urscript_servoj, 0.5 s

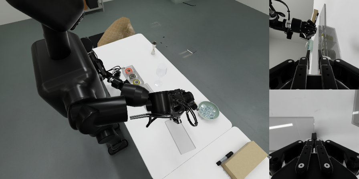R joints 79 -15 -45 37 -15 50 -18, 429 -285 17, 0 0 -100, 16 99 1, 2. L joints -29 18 7 -81 29 6 -39, 287 -27 88, 52 -85 -12, -27 -2 -96, 18. Camera 49 -468 846, 28 50 -82, 88 -48 0
servoj([1.3792, -0.2640, -0.7793, 0.6425, -0.2574, 0.8725, -0.3145]) # right
rq_move(249) # right
servoj([-0.4986, 0.3154, 0.1193, -1.4108, 0.4975, 0.1069, -0.6886]) # left
rq_move(201) # left

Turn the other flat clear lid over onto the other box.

servoj([1.5841, -0.5179, -0.7286, 0.9250, -0.1986, 0.8730, -0.2613]) # right
rq_move(255) # right
servoj([-0.3583, 0.3168, -0.1890, -1.5405, 0.2254, -0.1549, -0.5885]) # left
rq_move(140) # left
